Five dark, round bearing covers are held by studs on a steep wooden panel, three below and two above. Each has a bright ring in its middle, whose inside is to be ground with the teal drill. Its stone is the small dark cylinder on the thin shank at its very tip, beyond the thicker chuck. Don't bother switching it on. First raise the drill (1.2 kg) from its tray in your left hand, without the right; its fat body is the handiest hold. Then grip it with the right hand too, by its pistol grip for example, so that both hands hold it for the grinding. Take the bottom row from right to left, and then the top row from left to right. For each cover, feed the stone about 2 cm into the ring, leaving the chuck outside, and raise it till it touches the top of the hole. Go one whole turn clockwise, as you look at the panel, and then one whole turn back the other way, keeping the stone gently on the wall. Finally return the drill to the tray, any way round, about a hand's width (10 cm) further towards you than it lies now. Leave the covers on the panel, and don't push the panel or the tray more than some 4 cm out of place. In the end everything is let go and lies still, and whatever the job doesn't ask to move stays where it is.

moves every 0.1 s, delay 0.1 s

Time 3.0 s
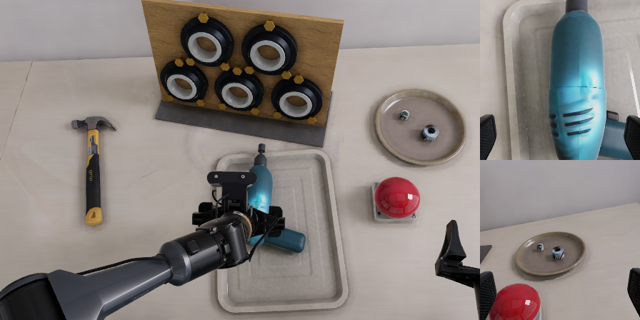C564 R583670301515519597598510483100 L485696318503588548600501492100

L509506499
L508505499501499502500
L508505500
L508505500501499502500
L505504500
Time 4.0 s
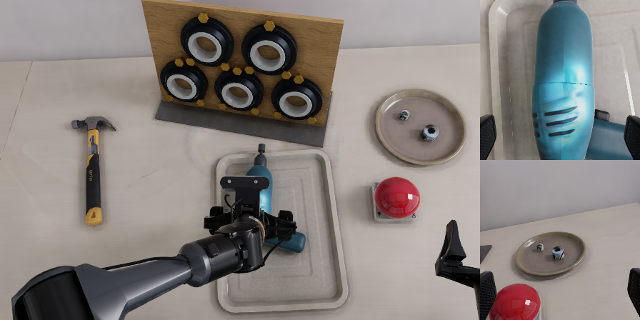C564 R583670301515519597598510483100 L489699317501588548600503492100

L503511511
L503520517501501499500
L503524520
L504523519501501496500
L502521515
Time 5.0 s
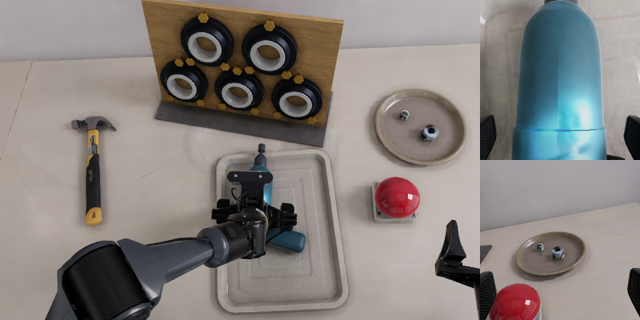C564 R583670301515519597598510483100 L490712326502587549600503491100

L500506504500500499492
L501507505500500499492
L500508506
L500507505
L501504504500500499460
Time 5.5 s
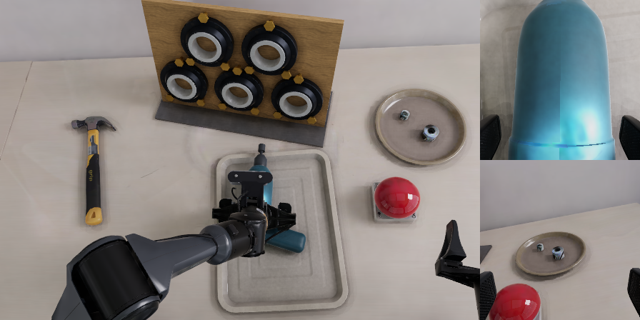C564 R583670301515519597598510483100 L489715327502587549600503491092

L501502503500500499460
L501500503500500499460
L501500503500499499460
L501500503500500498460
L501500503500500498460
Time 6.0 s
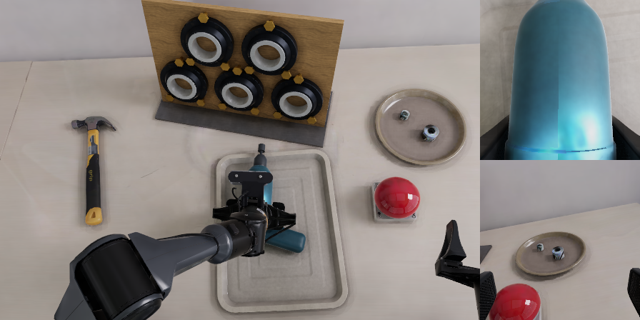C564 R583670301515519597598510483100 L490715327502587549600503491066

L501500502
L500500502
hold
hold
hold
hold
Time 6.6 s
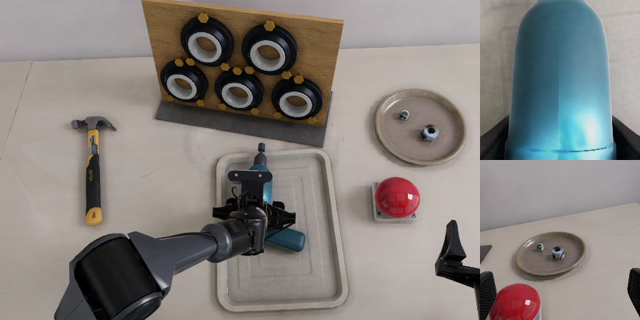C564 R583670301515519597598510483100 L490715328503587549600502490066

hold
R497500501496498499500 L504488504
R493500502492495498500 L507476508
R487499504486491497500 L507465508
R483496505482488495500 L507455507
R479496506481486494500 L507449506498498496490
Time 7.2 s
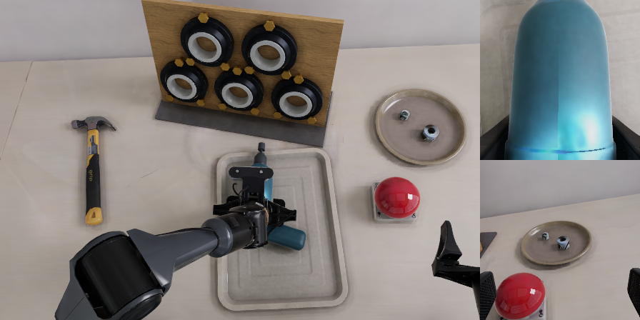C564 R580671301508532595599506490100 L489715328499590545599505491066

R477496506481484494500 L509442506495497491490
R474496506482483495500 L517440507492498485490
R473496506482482496500 L522442506491500481490
R471495506484480496500 L529442505492503477490
R470495506485479497500 L533441505493505475490
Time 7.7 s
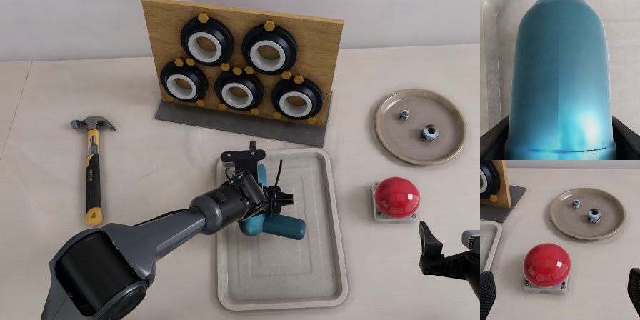C564 R569669304490555583599500513100 L489706328504596526600496500066

R468494507486477498500 L537435506496507473490
R466492507487476499500 L539429509499508471490
R476494505492484500500 L533437509504507477490
R477494504493484500500 L531438509507506479490
R473493504492482500500 L529439509508506480490
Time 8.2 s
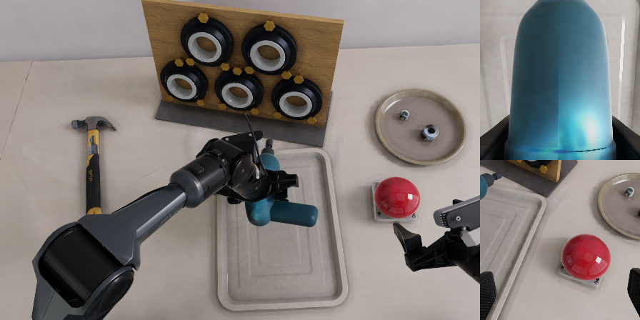C564 R559668306471567568593502538100 L496697329526596513597474499066

R466491505492477500500 L525444508508505483490
R464489505492475501500 L522448508509504485490
R463489505493474503500 L519452507510502488490
R463489504493474504500 L517454507509502489490
R462488504494474505500 L517454507509502489490
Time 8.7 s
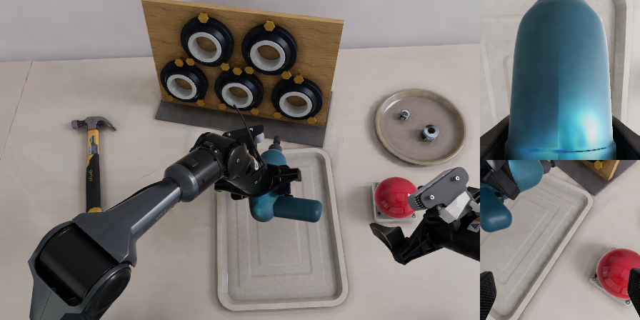C564 R546664308451573547576509565100 L498695329532594510595468497066

R464488503495475505500 L517454507510502489490
R474490502497482504500 L516459506509501490490
R477492501498485504500 L512469505507501493490
R480492501499486504500 L507484503504501496490
R480492501499486504500 L504496501
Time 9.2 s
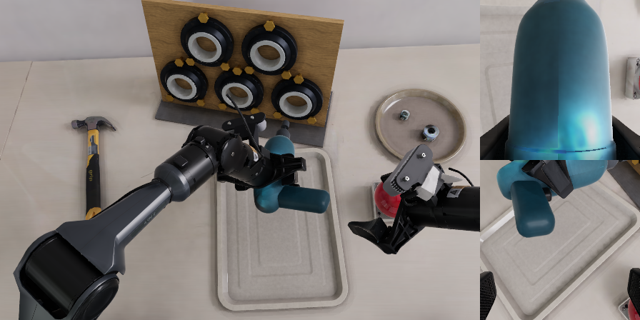C564 R536662310438573530558516580100 L502684331540590517592460494066

R483493501499488504500 L501502499
R487494500499491503500 L500503499
R489494500499492503500 L500503500
R489494500499493503500 L500502500
R489494500499492503500 L500502500
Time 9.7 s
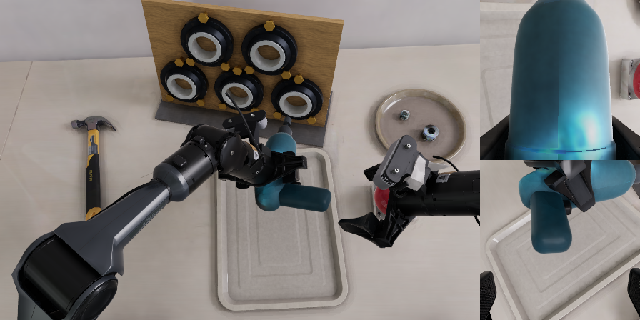C564 R530660311432570521547519586100 L502683331541590517591460493066

R488495500499492503500 L500502500
R489495500500493503500
R492496500500495503500
R495496499500496502500
R497496499500497501500
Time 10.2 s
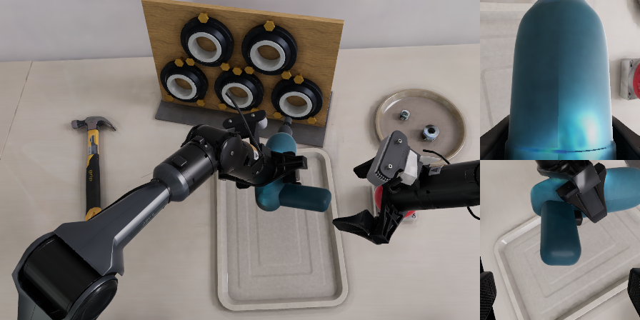C564 R528660311429569517541520589100 L502683331541590517591460493066

R498497499
R498497500
R498498500
R498498500
hold
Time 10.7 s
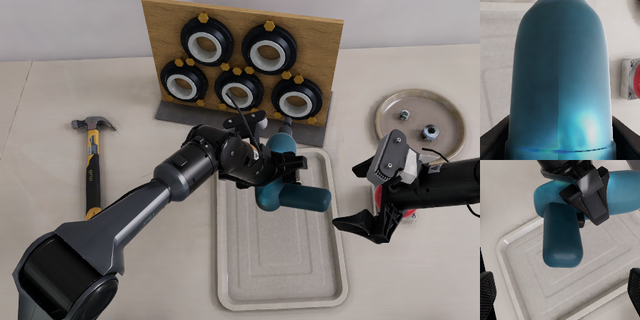C564 R527659311429569516540520590100 L502683331541590517591460493066

hold
hold
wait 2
R494506502499500501493
R488511504499499502493
R480518507499499502488
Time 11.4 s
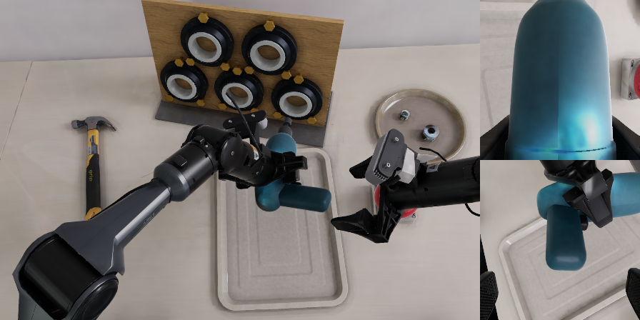C564 R525659311428568513537522590094 L502684331541590517591460493066

R478523508499500502492
R481523508
R485520507500501501492
R488517506500501500492
R490515505
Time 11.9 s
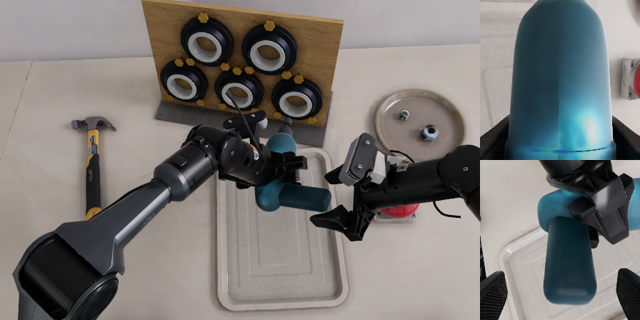C564 R517666313426566511534524591079 L502684331541590517591460493066

R492513504
R494511503
R495510502500502500493
R496510502500502500493
R496511502
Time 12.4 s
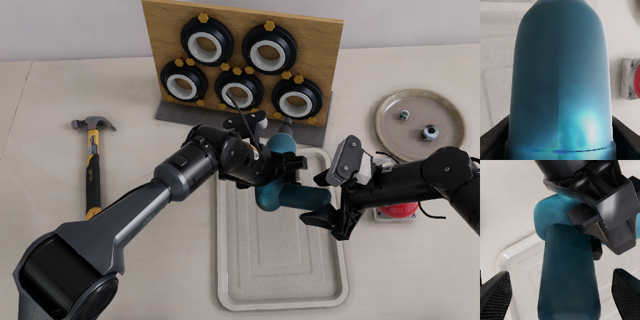C564 R513669314425566511534524591072 L502684331541590517591460493066

R496511502
R498509501500502499460
R500506501500502499460
R502505501500502499460
R501504498499500499460
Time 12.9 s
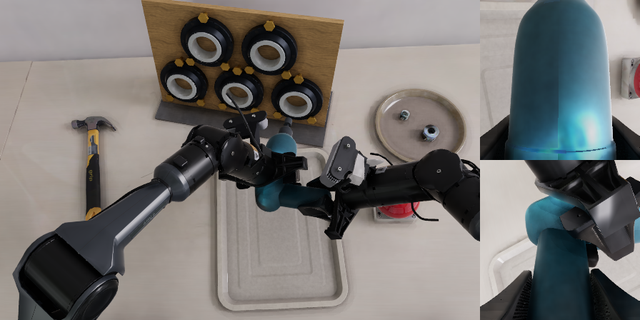C564 R512671315426566513536523591042 L502684331541590517591460493066

R501504498499500499460
R501504498499500499460
R501503498
R501503498
R501503499
R501503499
R501503499
R501503499
R501502499
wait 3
R503507507502501499490 L503505508502500499490
R506513515503501498490 L507512516504500498490
R508516524503501498490 L509515525504500498490
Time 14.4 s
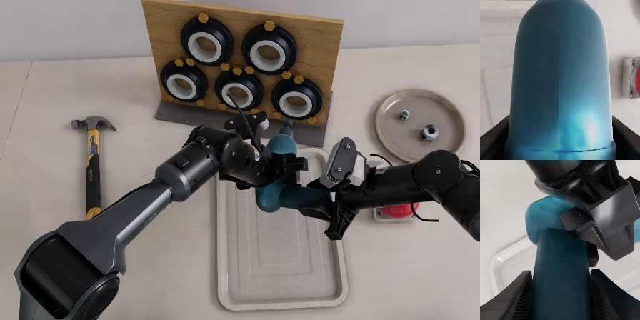C564 R513673316427567513536522591043 L503686332541590517591460492066

R508515528503501499490 L509513530503500498490
R506509528 L508508529503500498490
R504503526504501501490 L505502528504500498490
R502498519504501502490 L503497521504500498490
R502496517503501502490 L502495518503500498490
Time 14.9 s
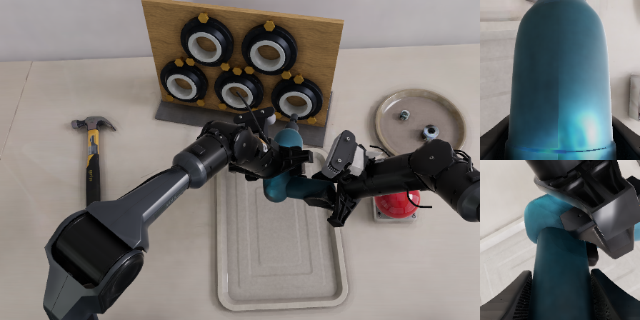C564 R516680324429569514537520591042 L506693340541589518591460491066

R502495517502501502490 L501495517
R501495516 L501495516
R500494514 L501495515
R500494513 L501495513
R500494513 L501495513
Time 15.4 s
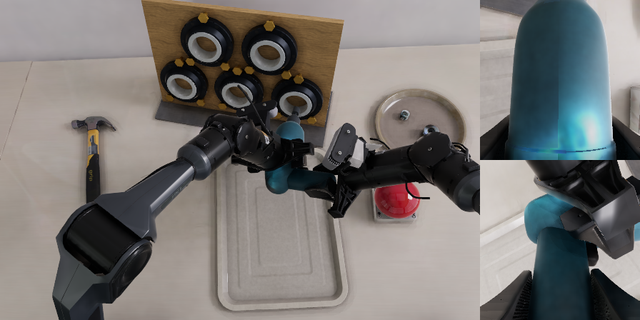C564 R517682328429569515538519591042 L507694344542589519591459490066

R500494512 L500495512
R500493509 L500494509
R499492506 L499494506
R499492504 L499493504
R499492504 L499493504
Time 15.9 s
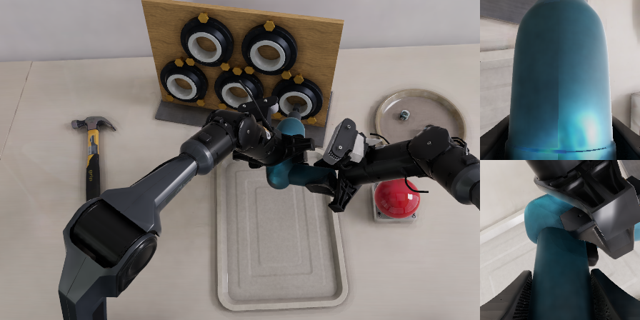C564 R517682330429569515538519591042 L508694347542589519591459490066

R499491504 L499493504
R499491504 L499493504
R499492503 L499494503
R499494502 L499495502
R499495501 L499496501
R498496501 L499497501
R498497500 L499498501
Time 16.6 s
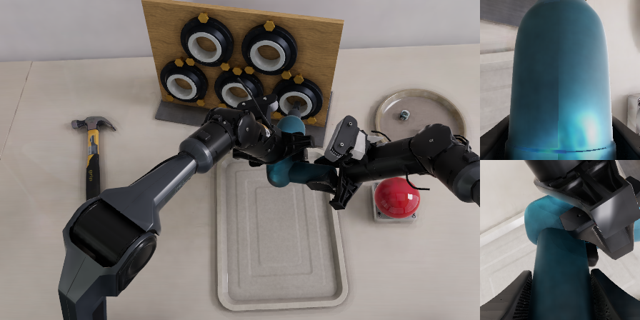C564 R517681331428568515538519591042 L508693347543588519590458491066

R499498500 L499498501
hold
hold
hold
R501484504 L501485505
R502469509 L502470509
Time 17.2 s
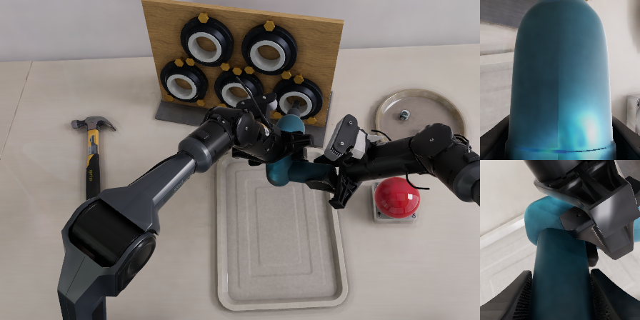C564 R517680331428567515538520591042 L507692348543588519590458491066

R505469508 L505469509
R508477504 L509477505
R517496496 L518495498
R526507493503498498490 L527504496
R526519491504498497490 L527516494503500499490
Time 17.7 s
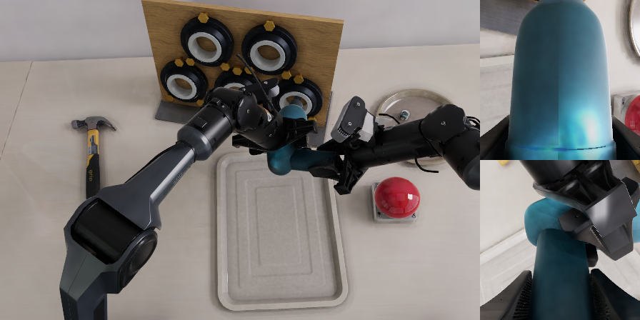C564 R520672333426566513538524589042 L510685348542589517591459493066

R522528489505499497490 L523525494504500499490
R511533490504499497490 L512531495504501499490
R502537491502501497490 L504536495504502500490
R490533493499501497490 L492534498503502500490
R480529496497502498490 L482532498502503501490
